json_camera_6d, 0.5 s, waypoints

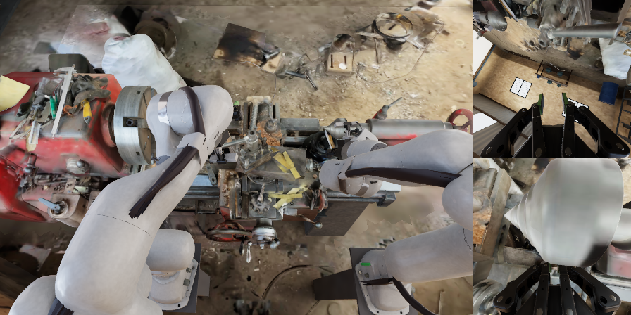R 395 -26 1151, -6 -6 100, 99 -12 5, 15. L -21 -149 849, 33 -50 80, -90 9 42, 44. Camera 1129, -2 -45 -89
{"right": {"position": [0.395, -0.026, 1.151], "rotation": [-0.121, -0.990, -0.069, 0.991, -0.124, 0.048], "gripper": 0.015}, "left": {"position": [-0.021, -0.149, 0.849], "rotation": [0.285, 0.862, 0.419, -0.901, 0.092, 0.424], "gripper": 0.044}}

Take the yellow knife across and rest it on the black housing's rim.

{"right": {"position": [0.398, -0.024, 1.159], "rotation": [-0.126, -0.989, -0.074, 0.990, -0.130, 0.049], "gripper": 0.000}, "left": {"position": [-0.022, -0.150, 0.848], "rotation": [0.286, 0.864, 0.415, -0.900, 0.094, 0.425], "gripper": 0.044}}
